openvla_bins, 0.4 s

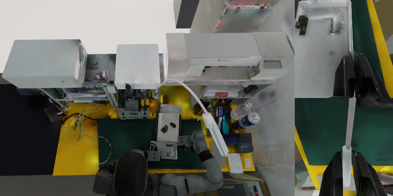R 253 274 974, 2 50 86, 8 -86 50, 10. L 70 348 986, 78 30 55, -7 92 -39, 2. Camera 1097, 1 -39 -92

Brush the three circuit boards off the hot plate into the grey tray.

119 71 147 147 134 139 0 128 128 128 128 128 128 0
